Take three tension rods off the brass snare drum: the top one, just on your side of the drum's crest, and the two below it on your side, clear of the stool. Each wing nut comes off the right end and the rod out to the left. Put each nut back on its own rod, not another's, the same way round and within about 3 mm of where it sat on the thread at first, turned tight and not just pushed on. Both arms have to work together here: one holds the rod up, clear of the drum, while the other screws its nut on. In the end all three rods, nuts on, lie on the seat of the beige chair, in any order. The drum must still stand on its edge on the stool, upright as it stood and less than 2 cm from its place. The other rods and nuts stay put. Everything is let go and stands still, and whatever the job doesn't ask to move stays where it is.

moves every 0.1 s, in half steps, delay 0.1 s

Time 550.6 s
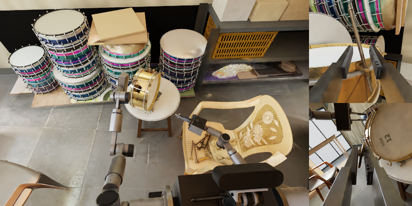C555 R540744399413498549541553575009e639751297 L458732463514550585517414548025e455714330

hold
hold
hold
L500502503
L502500504500496503500
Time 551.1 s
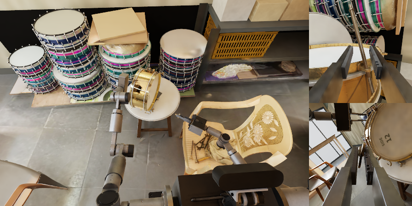C555 R540744399413498549541553575009e639751297 L458733463514550585517414548025e455714329

L502500504499494504500
L505502504497494503500
L502500504497494503500
L502500504499494504500
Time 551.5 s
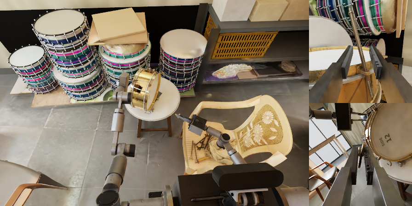C555 R540744399413498549541553575009e639751297 L458733464509551585517415549025e457714330

L502500504
L503502503
L502502504
L500502506
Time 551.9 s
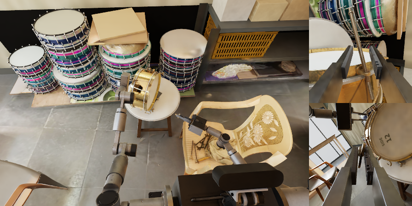C555 R540744399413498549541553575009e639751297 L458733465506552585518415550025e459713330

L500502506
L502502504
L500502503
L500502506
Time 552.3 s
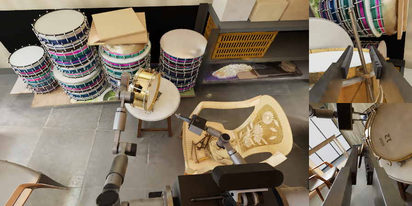C555 R540744399413498549541553575009e639751297 L458734466506552585518415550025e459712331

L500502506
L500500506
L502502504
L502502504
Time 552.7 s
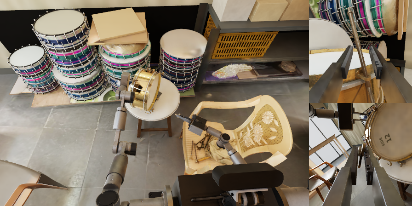C555 R540744399413498549541553575009e639751297 L458734467506552585518415550025e459711331

L499502504
L499502504
L502502504
L502502504
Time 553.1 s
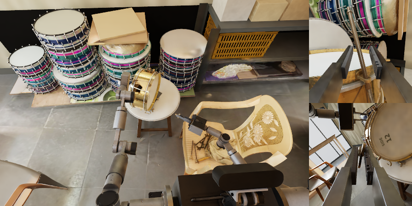C555 R540744399413498549541553575009e639751297 L458735467506552585518415550025e459710332

hold
hold
hold
hold
L502496504500498500475
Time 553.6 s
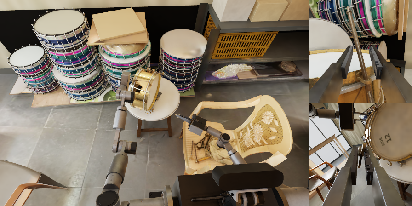C555 R540744399413498549541553575009e639751297 L458735468506552585518415550025e459710332

L504490508499498502475
L503490505499500502485
L502496501500500500495
L498500499502492504500
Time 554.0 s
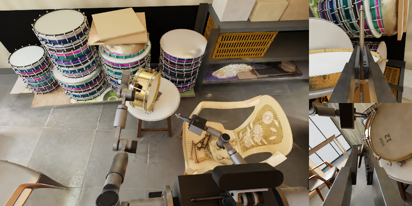C555 R540744399413498549541553575009e639751297 L459733469505552585517416551005e461708333

L495498496504486508500
L497496495504484511496
L497498495504484511496
L490500502502492507496
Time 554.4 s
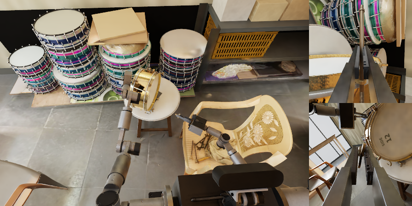C555 R540744399413498549541553575009e639751297 L458733468492550586517415550005e464710332

L479502509
L473498511
L473500511
L481500507
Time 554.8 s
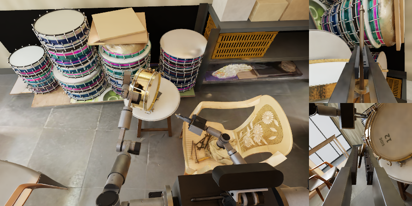C555 R540744399413498549541553575009e639751297 L454733470491550586517415550005e463709333

L481498507
L477500512
L473500514
L473498511
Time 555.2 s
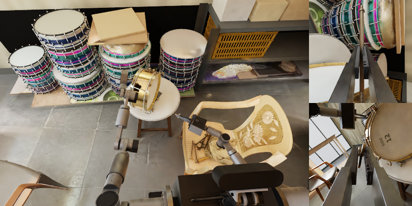C555 R540744399413498549541553575009e639751297 L450733472491550586517415551005e461706334

L481498507
L488480480
L492464454
L502484457
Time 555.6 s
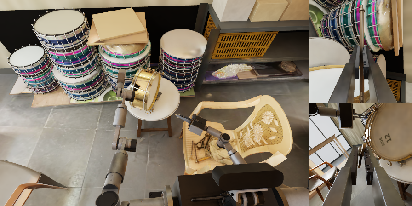C555 R540744399413498549541553575009e639751297 L446729470491549587518415550005e459707333

L512504471
L515506476
L517502477
L517502477502502501496
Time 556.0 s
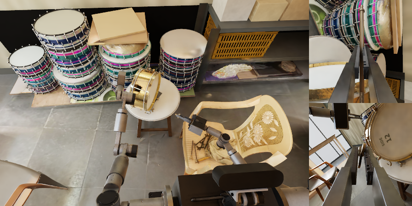C555 R540744399413498549541553575009e639751297 L448729463491549586517415550005e460715329

L517502477
L518504476
L513502482
L513504482
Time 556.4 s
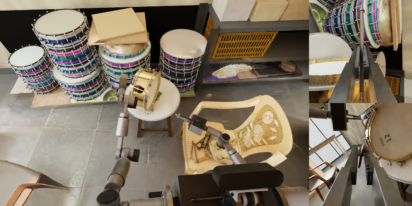C555 R540744399413498549541553575009e639751297 L451729459492549587518415549005e462720326

L517502480501502498496
L518502479
L518504479
L518504479502502501496
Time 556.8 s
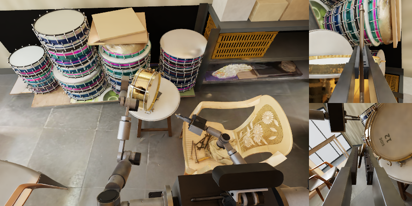C555 R540744399413498549541553575009e639751297 L454729454493548587517414549005e464724323

L518502479
L518504479
L514502483
L514504483
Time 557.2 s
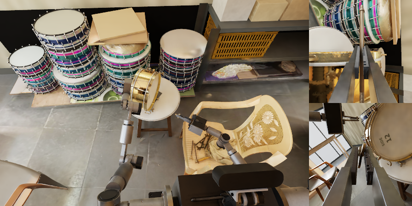C555 R540744399413498549541553575009e639751297 L458729450493548588518414548005e466728320

L518504481502502501496
L520504480e503518484
L520504480
L520504480
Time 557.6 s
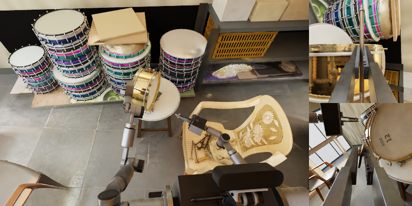C555 R540744399413498549541553575009e639751297 L462730446494547588519414547005e468731318

L520504480
L518504481501502498496
L514502486
L513504488
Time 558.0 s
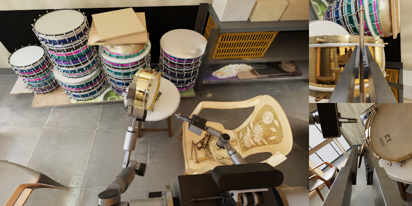C555 R540744399413498549541553575009e639751297 L466730442494546588519414547005e470734315

L514504486
L513504488502500501496
L512502489
L511502491
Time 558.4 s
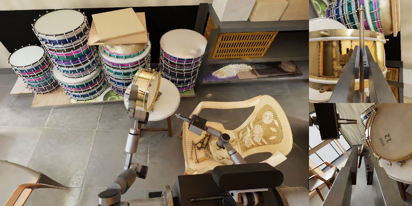C555 R540744399413498549541553575009e639751297 L469731439495546589520413546005e472736312

L512502492
L509502492
L508502494500502500496
L508502494
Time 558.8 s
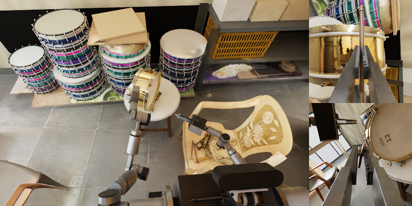C555 R540744399413498549541553575009e639751297 L471731438495546589520413546005e473737311

L507502495
L507502495
L505500497
L504502495
